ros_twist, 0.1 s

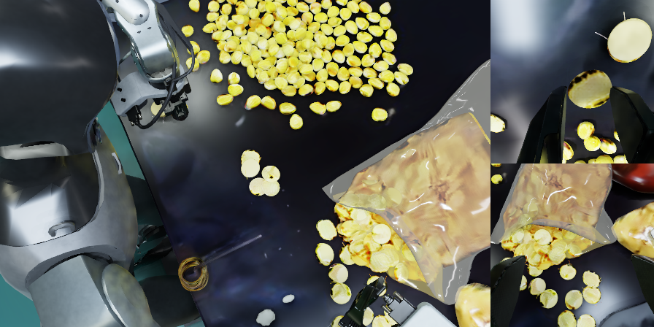R 312 -269 182, 74 32 -59, 40 -92 0, 82. L 149 162 48, 3 -3 -100, -1 100 -3, 32. Camera 134 -186 704, 12 30 -95, 92 -38 0

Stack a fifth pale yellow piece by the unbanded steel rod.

right_twist: {linear: {x: 0.000, y: 0.000, z: 0.000}, angular: {x: 0.00, y: 0.00, z: 0.00}}
right_gripper: {position: 0.082}
left_twist: {linear: {x: -0.047, y: 0.057, z: -0.049}, angular: {x: 0.00, y: 0.11, z: 0.22}}
left_gripper: {position: 0.025}
